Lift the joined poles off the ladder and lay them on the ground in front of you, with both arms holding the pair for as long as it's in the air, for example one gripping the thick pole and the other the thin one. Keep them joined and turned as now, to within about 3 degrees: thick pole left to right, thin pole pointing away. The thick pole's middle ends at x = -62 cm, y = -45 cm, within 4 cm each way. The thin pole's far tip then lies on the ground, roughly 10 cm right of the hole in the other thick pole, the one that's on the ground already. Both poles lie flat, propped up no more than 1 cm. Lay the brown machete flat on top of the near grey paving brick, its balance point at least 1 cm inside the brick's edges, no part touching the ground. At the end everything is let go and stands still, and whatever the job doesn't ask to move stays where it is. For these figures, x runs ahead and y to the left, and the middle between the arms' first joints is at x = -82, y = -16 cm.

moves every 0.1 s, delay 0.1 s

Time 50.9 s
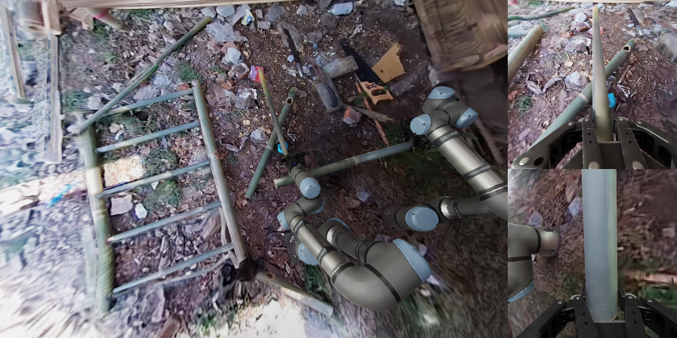C579 R704766331509587451478550584048 L541767322481574565597502526029

R524498500 L522502500
R525498499 L523502499
R525498499 L523502499501500499490
R526498498 L524502498
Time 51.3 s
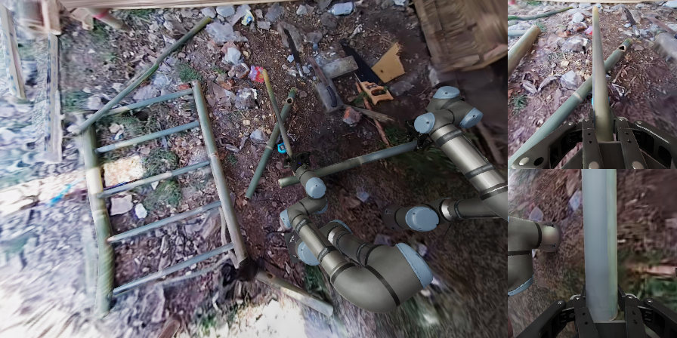C579 R710766331509587451478550584048 L547768322481573565597502526029

R526498498 L524502498
R526498498501500499490 L524502498
R524498498 L522502498
R524498497 L522502498
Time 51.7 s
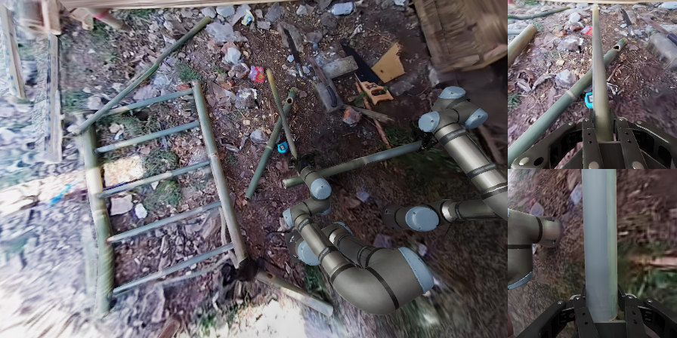C579 R716765331509587451479550584048 L553768322482573566597501525029

R524499496 L522502497
R524499495 L522502496
R525499494 L522502495
R525499494 L523502495
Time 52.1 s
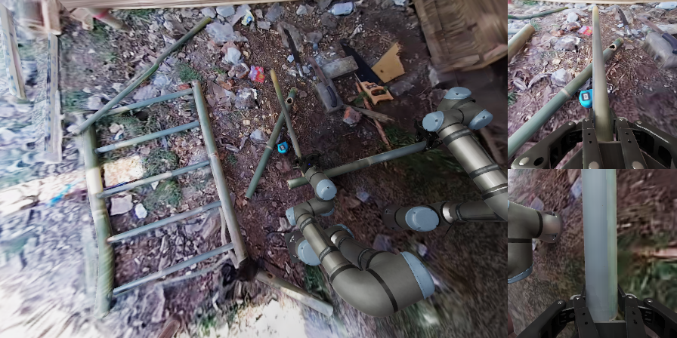C579 R721765330509587451479550584048 L559768321482573566597501525029

R525498494 L523502495
R525498494 L523502495
R524498494 L521502495
R524499493 L521502495
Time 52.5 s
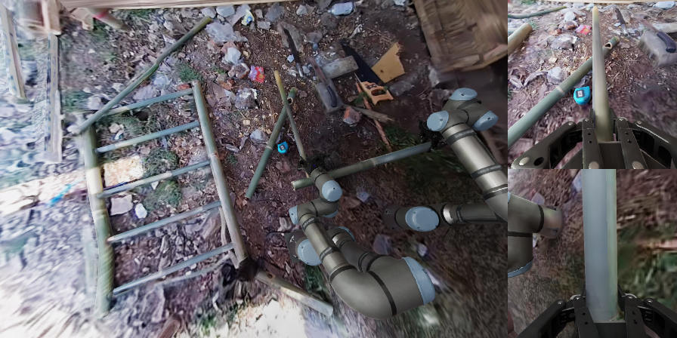C579 R727765329509587451479549584048 L565769320482573566597501525029

R524499492 L521502494
R524499492 L521502494
R524499491 L522503493
R524499491 L522502493
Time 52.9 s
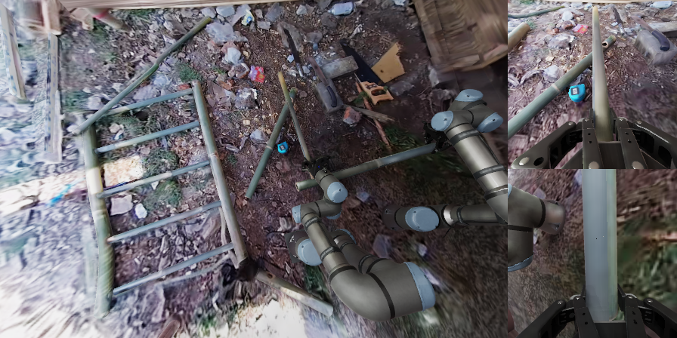C579 R733765328509587451479549584048 L570769318482573566597501525029

R524499491 L522502492
R524499491500500499490 L522503492
R523499492 L521503493
R523499491 L521503492500499499490
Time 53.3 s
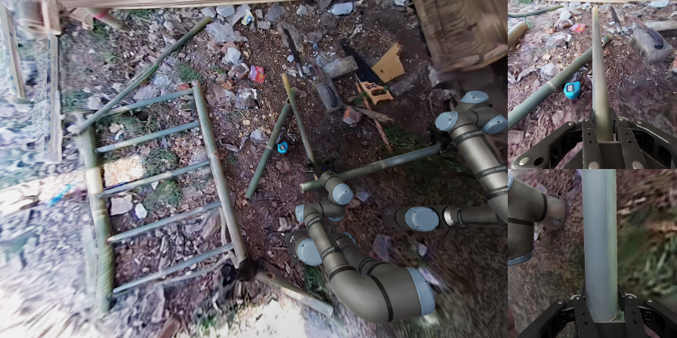C579 R738765326510587451479549584048 L575769316482573566597501525029

R523499491 L521503492
R523499490 L521503492
R523499490 L522503491
R523499489 L522503491
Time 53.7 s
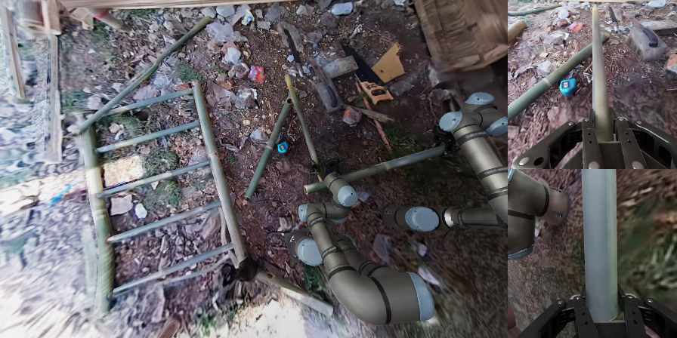C579 R744765324510587451479550584048 L581770314482573566597500526029

R523499489 L522503491
R523499489 L522503491
R522500490 L520503491
R522500489 L520503491
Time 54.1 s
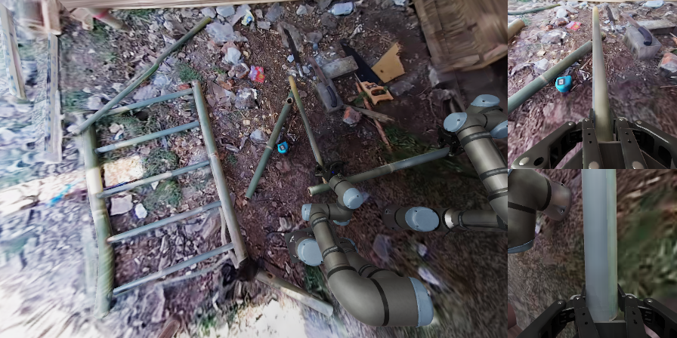C579 R749765322510587451479550584048 L586770312482573566597500526029

R522500489 L520503491
R522500488501500499490 L520503490
R522500488 L521503490
R523500488 L521504490
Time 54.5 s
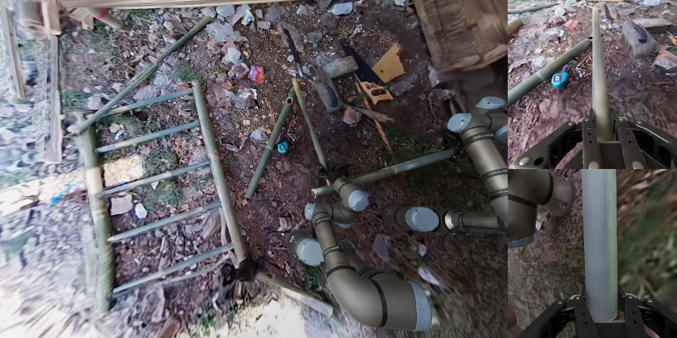C579 R754765319510587452479549584048 L591771310482573566597500526029

R523501488 L521504490
R523501488 L521504490
R521501489 L520503491
R521502488 L519504491
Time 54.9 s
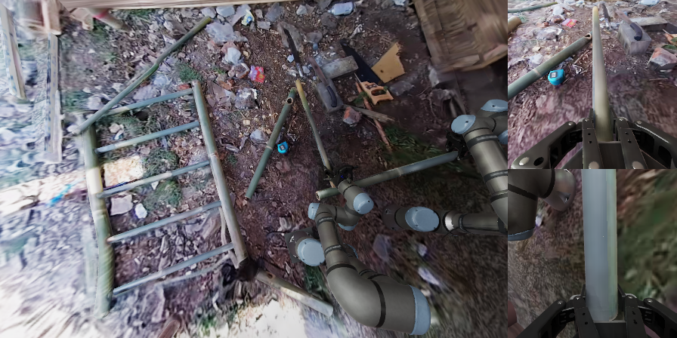C579 R760766317511587452479549585048 L597771307482573566597500526029

R521502488 L519505491
R521503488 L520506490
R521504488 L520507490
R521504488 L520507489
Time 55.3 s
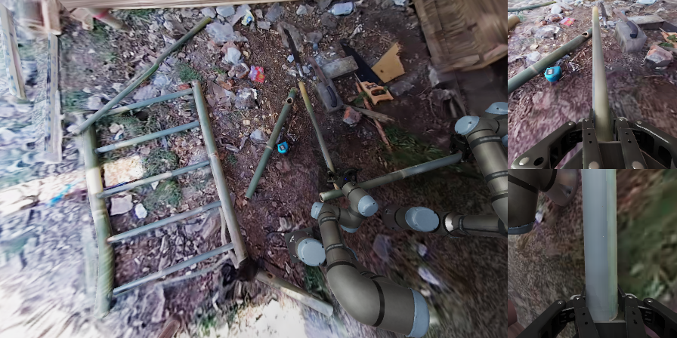C579 R764767314511587452479549585048 L602772304482573566597500526029

R521505487 L520507489
R522505487 L520507490
R520505488 L519507490
R518509489 L516511492
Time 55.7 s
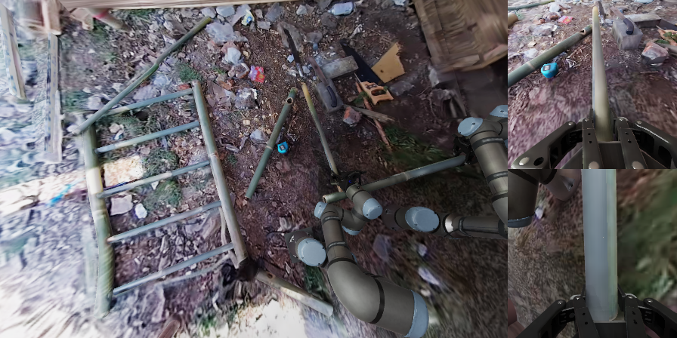C579 R769768311511587452480549585048 L607774302482573566597500526029

R515513490 L513515493500500500490
R513517491 L511518494
R511520492 L510520494
R511521492 L509522494
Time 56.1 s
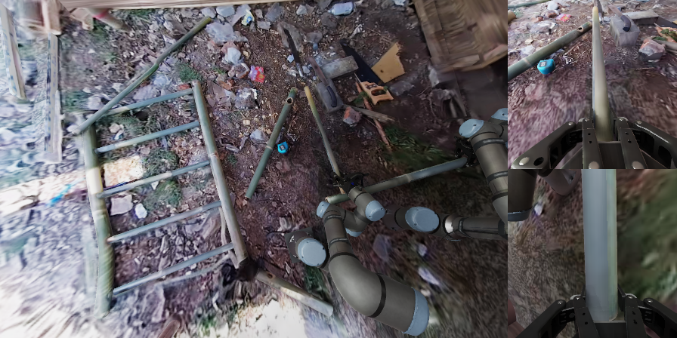C579 R773771309511587452480549585048 L610777300483573566597500526029

R510521492 L509523494
R510521492 L508523494
R509518494 L507519495
R506518495 L504520497
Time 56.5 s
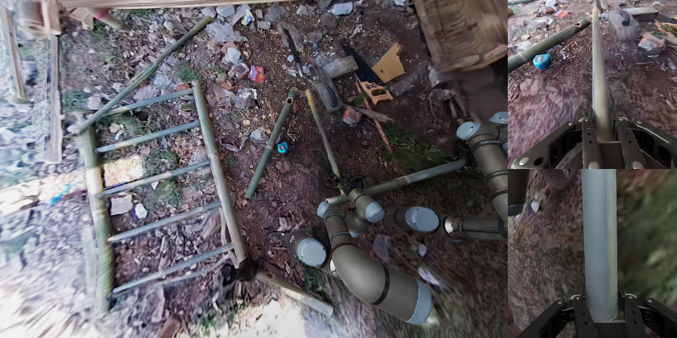C579 R776776308511587452480549585048 L613782298483573566597499526029

R504520496 L502521498
R503521497 L501523499
R502523498 L500524499
R502523498 L500524500
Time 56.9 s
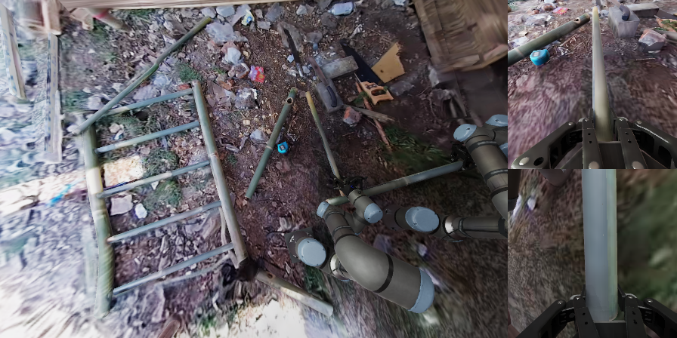C579 R777781307511587452480549585048 L614787297483573566597499526029

R502522498 L500523500
R502519498 L500520500
R501517498 L499519500
R501516499 L499517500
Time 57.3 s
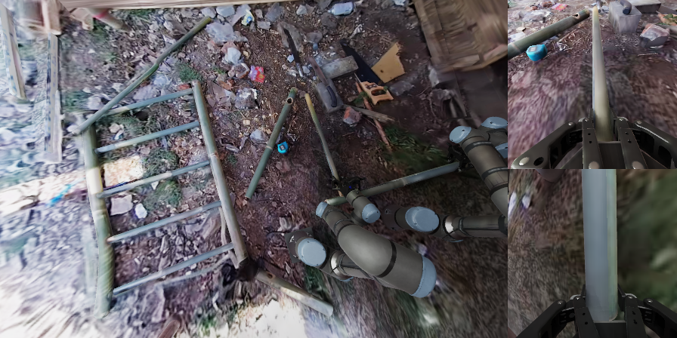C579 R777786307511587452480549585048 L614792297483573566597499526029

R501515499 L499516500
R501514499 L499515500
R501512499 L499514500
R501511499 L499513500
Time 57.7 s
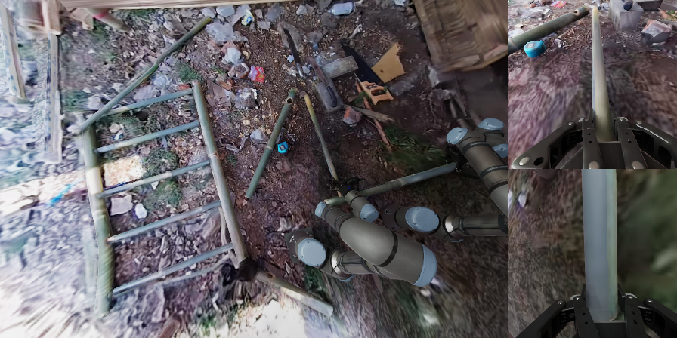C579 R777789307511587452480549585048 L614795297483573566597499526029

R501510499 L499512500
R501509499 L499511500
R501508499 L498510500
R501507499 L498509501
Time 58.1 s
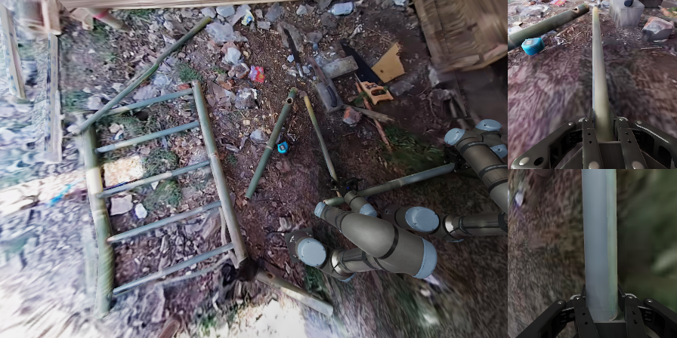C579 R777792307511587452480549585048 L614798297483573566597499526029

R500507499 L498508501
R500506499 L498508501
R500505499 L499507501
R500505499 L499507500
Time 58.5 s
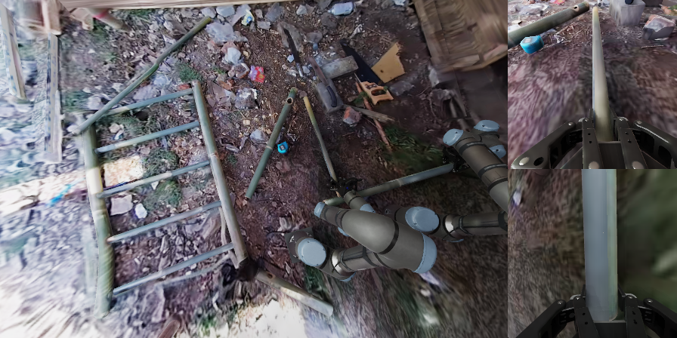C579 R777794307511587452480549585048 L614800297483573566597499526029

R500504499 L499506500
R500504499 L499506500
R500504499 L499506500
R500504499 L499506501
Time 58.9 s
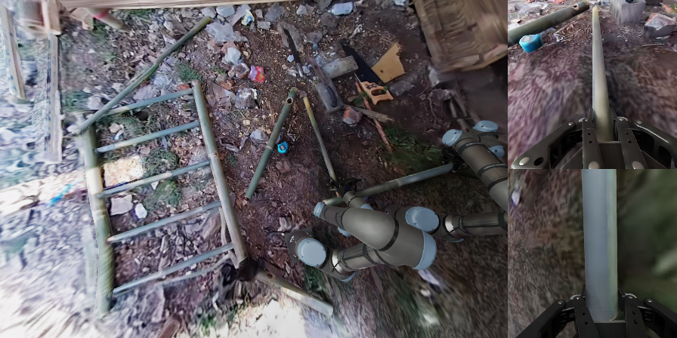C579 R777795306511587452480549585048 L614801297483573566597499526029

R500504499 L499505501
R500504499 L499505501
R501504499 L499505501
R501504499 L499505501
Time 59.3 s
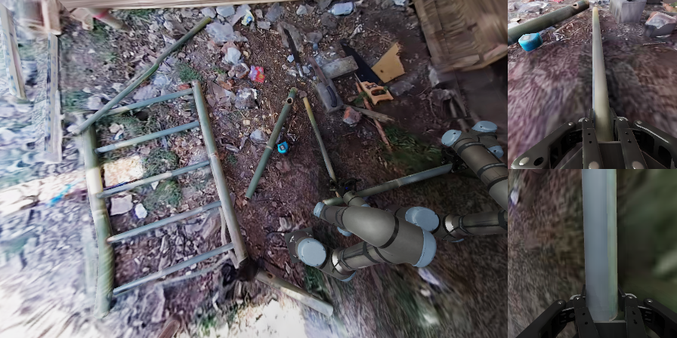C579 R777796306511587452480549585048 L614802297483573566597499526029

R501504499 L499505501
R500503499 L499505501
R500502499 L499504501
L499503501
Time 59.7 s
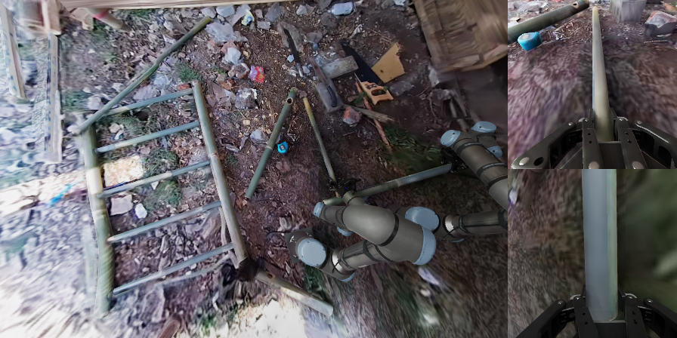C579 R777797306511587452480549585048 L614803297483573566597499526029

L499502501
L499502501
hold
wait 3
R500500500500500499514 L499500500500500500517
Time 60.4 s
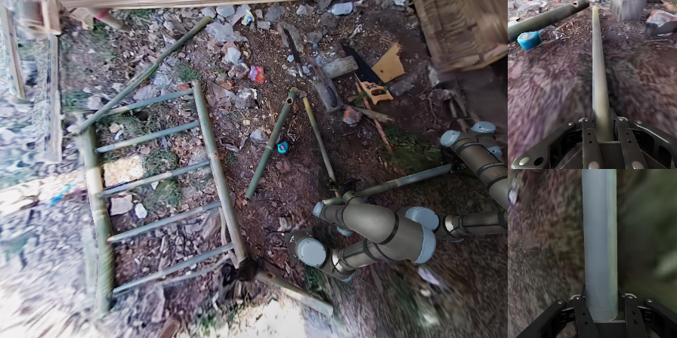C579 R777797306511587452480549585048 L614803297483573566597500526029

R500500500500500499513 L499500500500500500517
R500500500500500500513 L499500500500500500517
R501500501500500500513 L499500500500500500517
R501500501500500500513 L500501499500500500513
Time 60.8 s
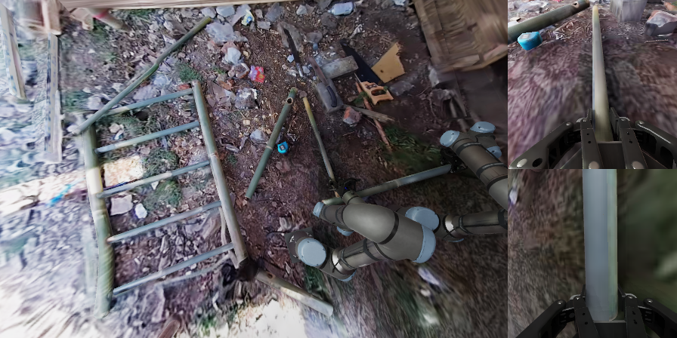C579 R777797306511587452480549585054 L614803297483573566597500526039

hold
hold
hold
hold
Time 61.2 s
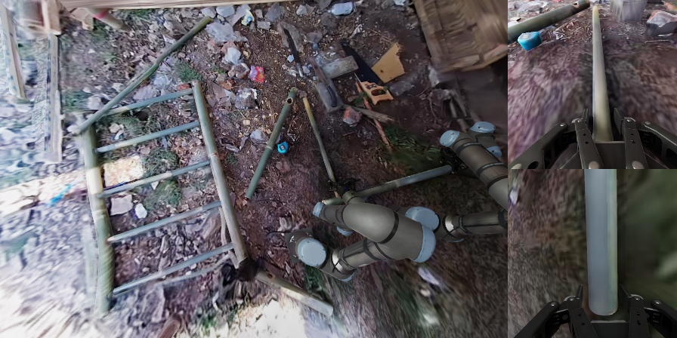C579 R777797306511587452480550584061 L614804297483573566597500526045

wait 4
R499494503501500500509 L500494500500500500514
R498489505501500500509 L500488499500500500514
R497484508500500500509 L500483498500500500514
R497485507500500500509 L500484499500500500514
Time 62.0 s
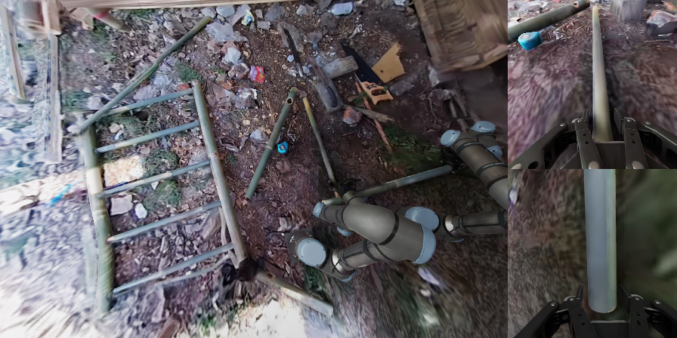C579 R777796307511587452480549585063 L614803297483573566597500526052

R497483507500500500506 L500482499
R497481507 L500481499
R498479507 L500479499
R497477508 L501477498
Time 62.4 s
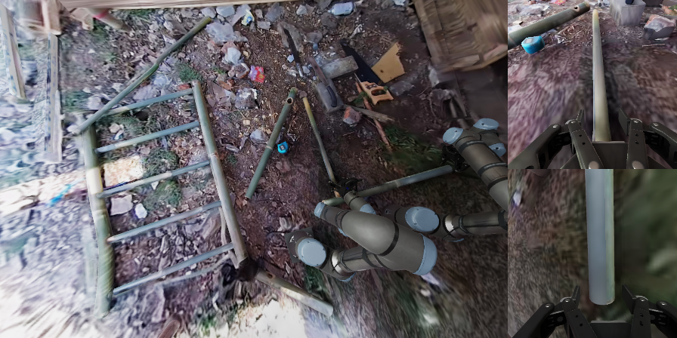C579 R777792309511587452480549585070 L614799297483573566597500526060

R497476508 L501476498
R498481507 L501481499
R498480506 L501480500
R498480505 L500480500
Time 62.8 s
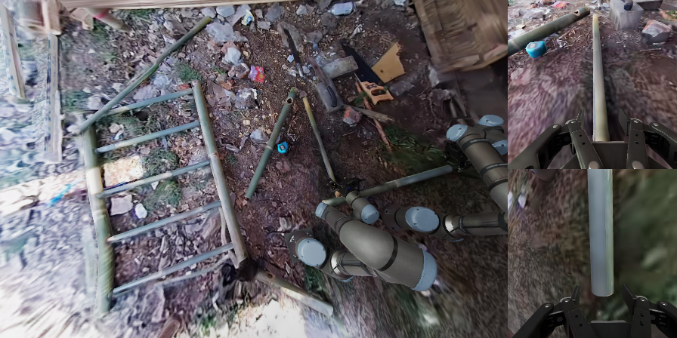C579 R776787310511587452480549585071 L614794296482573566597500526060

R498478504 L500478500
R498476504 L500476500
R498475504 L500475501
R498476503 L500476501
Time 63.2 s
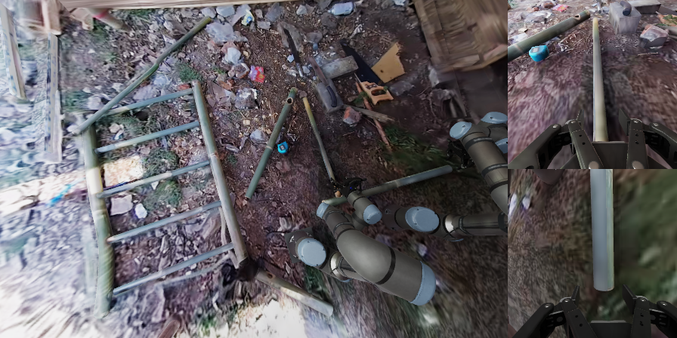C579 R776782311511587452480549585071 L614789296482573566597500526060

R498482502 L500482501
R498488502 L500487501
R498493501 L500492501
R499496501 L500496501
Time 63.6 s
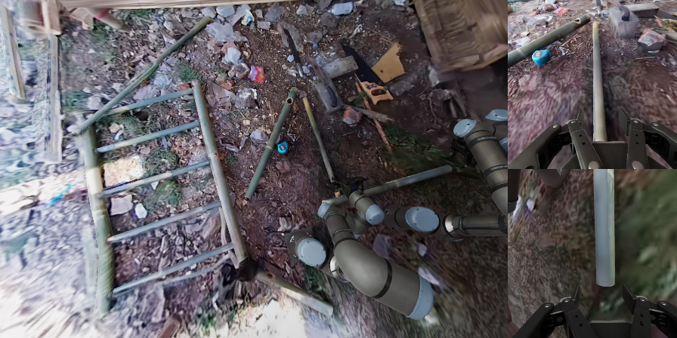C579 R776778312511587452480549585071 L614784296482573566597500526060

R499498500 L500497501
L501498501
hold
hold
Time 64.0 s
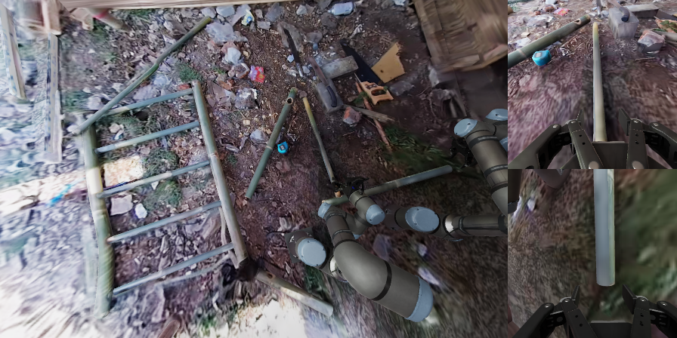C579 R776777312511587452480549585071 L614784296482573566597500526060

hold
hold
hold
hold
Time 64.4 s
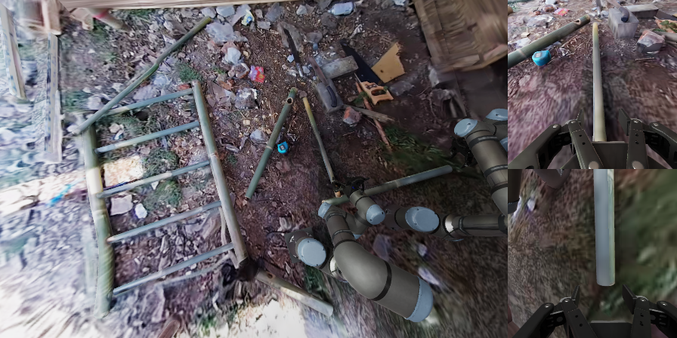C579 R776777312511587452480549585071 L614784296482573566597500526060

hold
hold
hold
hold
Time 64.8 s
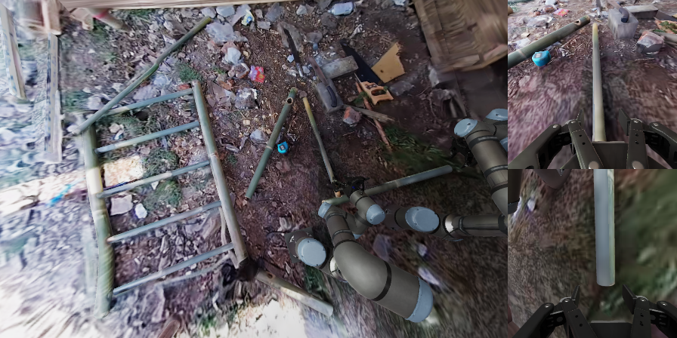C579 R776777312511587452480549585071 L614783296483573566597500526060

hold
hold
hold
hold
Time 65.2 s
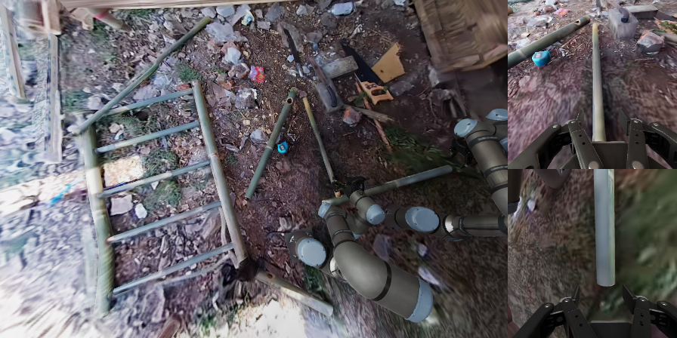C579 R775777312511587452480549585071 L614783296483573566597500526060

done
